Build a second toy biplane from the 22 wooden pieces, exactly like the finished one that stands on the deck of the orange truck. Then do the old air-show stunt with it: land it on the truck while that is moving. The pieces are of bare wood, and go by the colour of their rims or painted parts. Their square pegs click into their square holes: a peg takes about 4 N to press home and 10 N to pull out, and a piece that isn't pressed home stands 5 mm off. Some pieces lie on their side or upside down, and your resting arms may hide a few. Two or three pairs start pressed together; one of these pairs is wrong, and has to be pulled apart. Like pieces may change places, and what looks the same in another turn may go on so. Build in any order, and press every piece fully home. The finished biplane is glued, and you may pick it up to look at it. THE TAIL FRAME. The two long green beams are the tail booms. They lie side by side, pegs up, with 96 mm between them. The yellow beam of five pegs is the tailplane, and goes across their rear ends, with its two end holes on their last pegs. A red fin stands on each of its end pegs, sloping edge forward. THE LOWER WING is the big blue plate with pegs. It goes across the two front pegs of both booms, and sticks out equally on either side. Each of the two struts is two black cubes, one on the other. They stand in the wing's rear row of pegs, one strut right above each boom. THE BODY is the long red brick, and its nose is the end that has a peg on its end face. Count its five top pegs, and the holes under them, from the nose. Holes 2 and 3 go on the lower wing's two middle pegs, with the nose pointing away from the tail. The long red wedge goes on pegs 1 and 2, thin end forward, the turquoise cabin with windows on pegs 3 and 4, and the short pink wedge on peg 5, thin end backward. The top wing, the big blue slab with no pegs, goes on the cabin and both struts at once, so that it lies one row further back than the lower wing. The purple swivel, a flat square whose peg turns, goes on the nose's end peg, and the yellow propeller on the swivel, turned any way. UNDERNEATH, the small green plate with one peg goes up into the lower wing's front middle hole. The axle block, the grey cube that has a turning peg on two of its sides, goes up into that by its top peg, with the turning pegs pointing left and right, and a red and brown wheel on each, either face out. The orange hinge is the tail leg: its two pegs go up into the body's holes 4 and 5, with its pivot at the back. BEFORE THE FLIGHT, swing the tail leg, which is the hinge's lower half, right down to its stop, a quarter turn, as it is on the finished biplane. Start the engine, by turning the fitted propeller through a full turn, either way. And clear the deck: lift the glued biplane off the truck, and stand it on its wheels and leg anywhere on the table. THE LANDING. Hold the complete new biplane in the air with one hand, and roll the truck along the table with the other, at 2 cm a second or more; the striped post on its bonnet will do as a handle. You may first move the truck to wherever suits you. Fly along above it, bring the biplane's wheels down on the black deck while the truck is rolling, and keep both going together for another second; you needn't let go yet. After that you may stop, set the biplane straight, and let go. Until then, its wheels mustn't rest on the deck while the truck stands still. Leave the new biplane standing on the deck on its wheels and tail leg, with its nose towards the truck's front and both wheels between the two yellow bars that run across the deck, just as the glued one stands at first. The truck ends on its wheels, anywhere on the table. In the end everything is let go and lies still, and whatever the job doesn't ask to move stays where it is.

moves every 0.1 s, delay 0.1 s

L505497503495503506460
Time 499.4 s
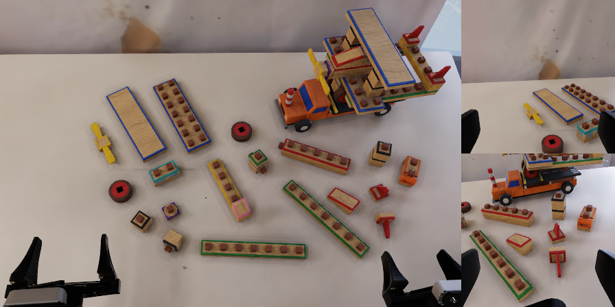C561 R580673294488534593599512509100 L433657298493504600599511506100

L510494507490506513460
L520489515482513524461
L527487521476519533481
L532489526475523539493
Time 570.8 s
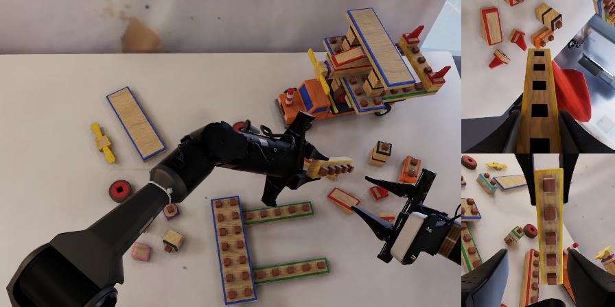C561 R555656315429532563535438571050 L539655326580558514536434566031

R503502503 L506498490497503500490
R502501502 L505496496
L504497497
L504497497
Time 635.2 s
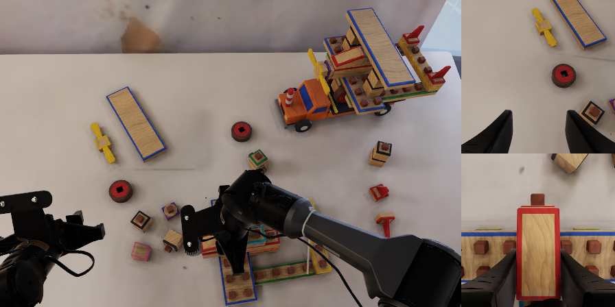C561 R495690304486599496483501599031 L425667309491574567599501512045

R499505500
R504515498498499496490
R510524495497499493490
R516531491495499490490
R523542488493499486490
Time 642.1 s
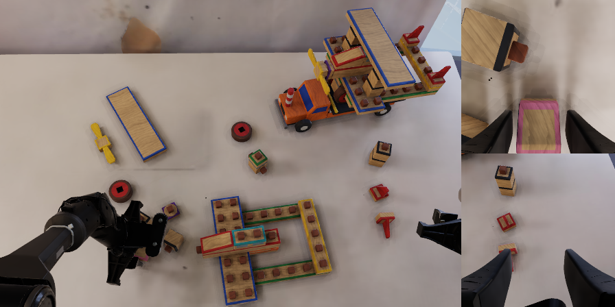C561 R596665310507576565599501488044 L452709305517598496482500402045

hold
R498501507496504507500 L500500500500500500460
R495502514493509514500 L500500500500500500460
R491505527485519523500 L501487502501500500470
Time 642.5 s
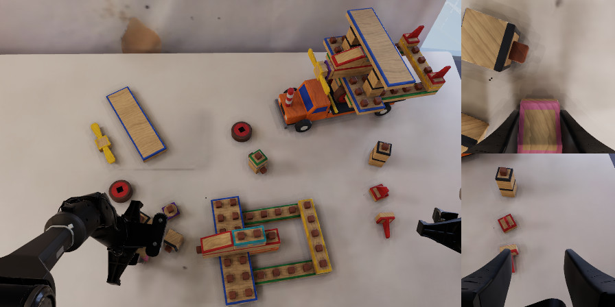C561 R596665311506576564599504485044 L452709305517598497482500402031

R488512537478526530500 L503474504502500500470
R486521541472534530500 L517457517506498499470
R484528541470538527500 L529445530510497499490
R481536538469542521500 L542442535512495498490
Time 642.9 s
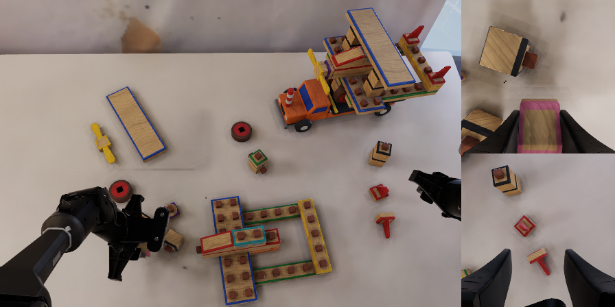C561 R592669324496590543585525454044 L455701308518598500483503402031

R480542537468543515500 L550443532512494496490
R481547529471540509500 L557447524509493495490
R484550522474537504500 L561449517507492494490
R490542511482524501500 L566455508503492493490
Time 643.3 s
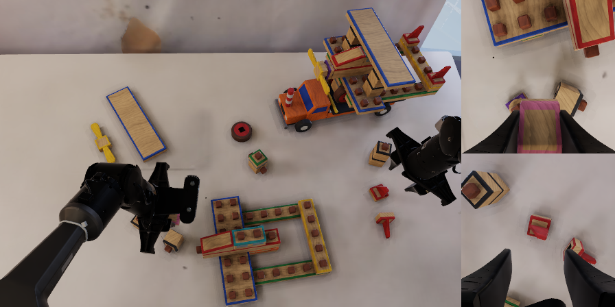C561 R586683338494599514550515415044 L472685318522597513488516402031

R495532503489514499500 L569462501500491493490
R498517498494505499500 L572476492495490495490
R500507498497502499500 L573486485492490497490
R501502498 L571501477489490501490
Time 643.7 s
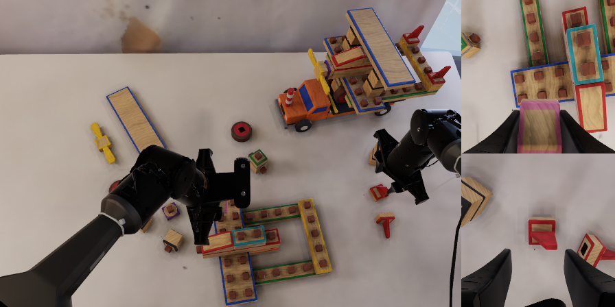C561 R584693340496600503536505407044 L497674318528595514497515401031

R501502498 L568511473488489503490
R501501498 L554524475489490506490
R501501498 L540532479491491507490
L519529492495494505490
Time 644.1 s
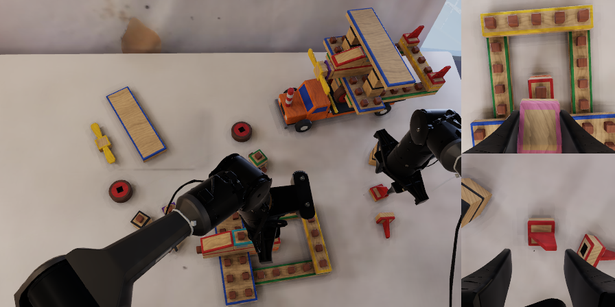C561 R584693340496600503536504407044 L518681309522597503507501400031

L505521502498497503490
L500508507
L499501508
L499498507
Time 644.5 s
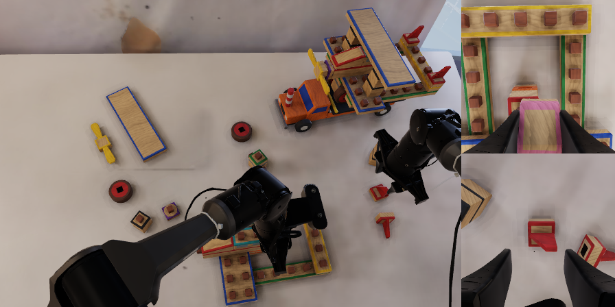C561 R584694340496600502536504407044 L521689306518598498509497400031

L499497506
L499497506
L499497505
L500497505
L500497503
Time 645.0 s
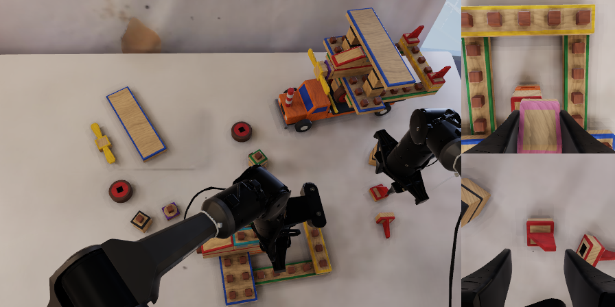C561 R584694340496600502536503407044 L521689307518598499510497401031

L500497502
L500498502
L500498502
L501498501
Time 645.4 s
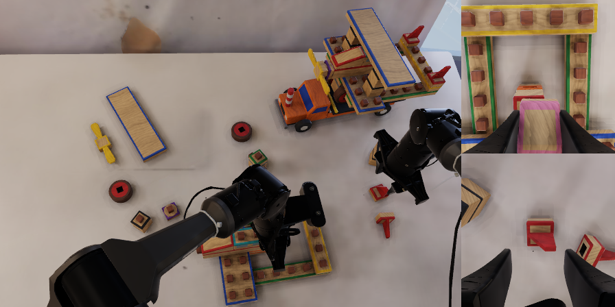C561 R584694340496600502536503407044 L521689307518598499510498401031

L501498500
L501498500
L501498500
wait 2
R500512499 L498501504501497500490
R501524499 L495503507502495501490
R501531499 L495504506502496501490
R501534500 L496505504501497501490
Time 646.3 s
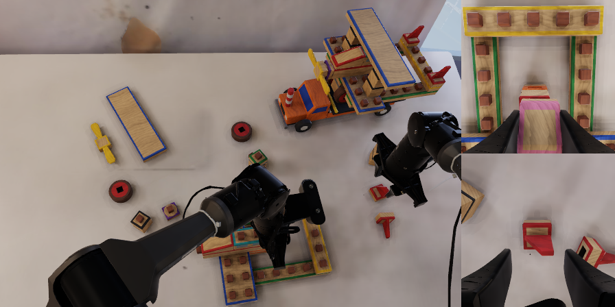C561 R584697339496600501535502407044 L521689309518598502512500401031

R501528501 L496505500
R500523502 L496505499
R500515502 L496505498
R500510501 L497504499
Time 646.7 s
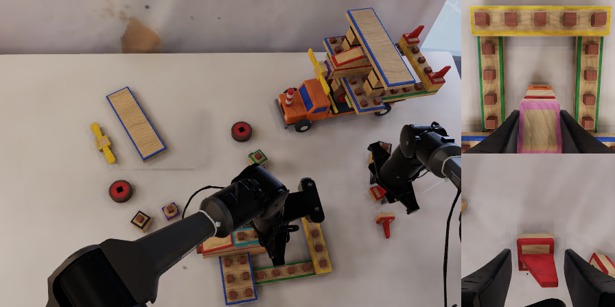C561 R584706339496600501535502406044 L520689310518598503513501401031

R500506500 L497504499
R500504500 L498504499
R500503500 L499504500
R500503499 L500503500
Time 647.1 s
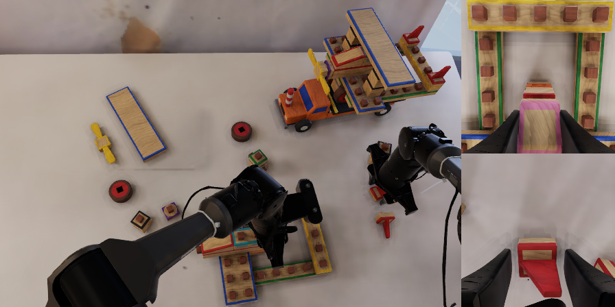C561 R584707339496600501535502406044 L519690309517598503514500401031

R500503499 L501503501
R500503499 L502504501
L501505501
L501507501
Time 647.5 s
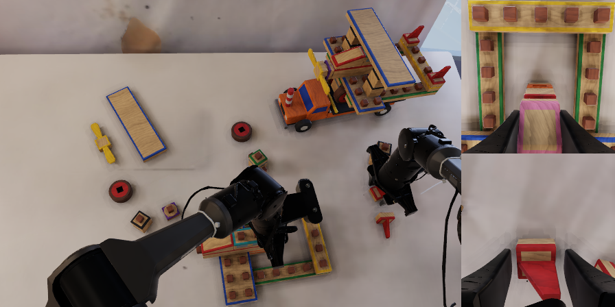C561 R585708339496600501535502406044 L520690310518598503514501401031

L497514498498500502490
L493521495496500504490
L488528491494501507490
L484536488492501510490
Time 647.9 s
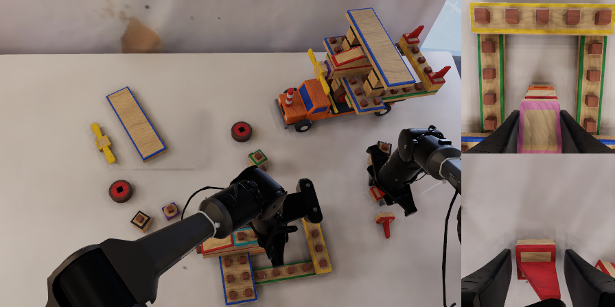C561 R585708339496600501535503406044 L520690310519598504514501401031

L484536488492501510490
L485534489493501509490
L491524493495500506490
L496515497497500503490
L499511499498500501490
L500508499499500501490
L500509499
L499510499
L499510498
L499510498
L499510498
L499510498
L499509498
L499509498
L499501499499500501490
L500493500500500500490
L506490490497505500490
L511488480494510499490
